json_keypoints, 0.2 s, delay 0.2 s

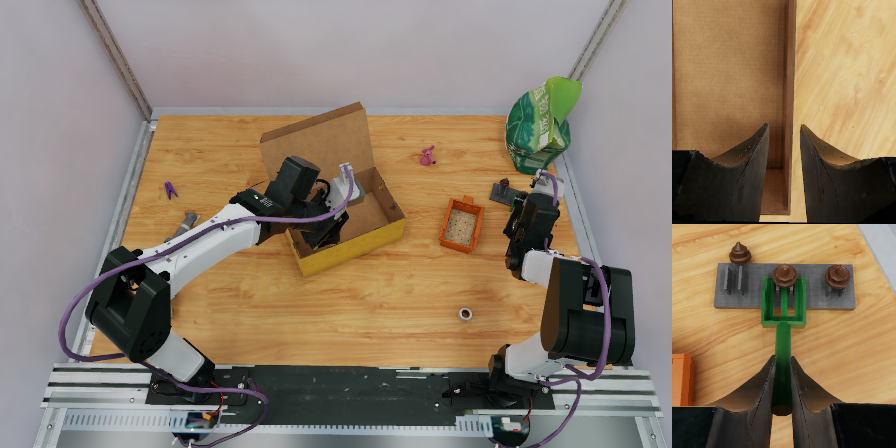R 374 -403 58, 82 -33 -47, -37 -93 1, 13. L 287 31 133, 27 -65 -71, -90 -42 5, 23. Camera -162 10 956, 50 2 -87, 1 -100 -1
{"right": {"points": [276.1, -364.3, 114.7, 380.3, -388.2, 57.8, 368.3, -418.6, 58.0]}, "left": {"points": [255.3, 109.4, 217.8, 267.8, 21.9, 133.8, 306.8, 40.1, 131.7]}}

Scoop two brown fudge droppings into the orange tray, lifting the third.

{"right": {"points": [285.9, -369.6, 117.0, 388.2, -398.7, 60.5, 381.0, -417.4, 60.6]}, "left": {"points": [255.4, 109.4, 217.6, 267.4, 21.8, 133.6, 307.2, 40.5, 131.4]}}
